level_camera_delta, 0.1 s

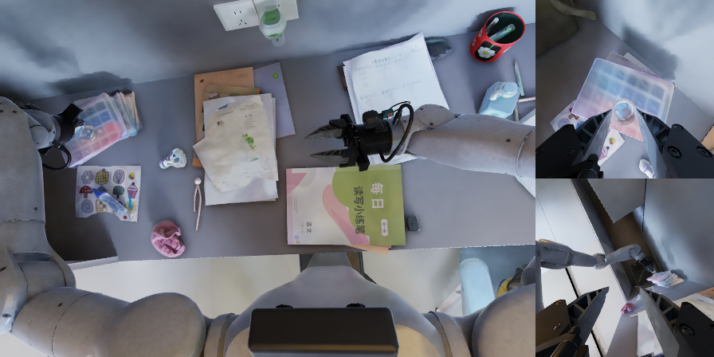R -31 639 153, -96 -25 -12, -23 45 86, 47. L -651 708 238, -28 93 25, 66 0 75, 36. Camera 876, -19 97 13, 98 19 0

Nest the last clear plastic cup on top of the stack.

R500500500500500500501 L500509500500500500498
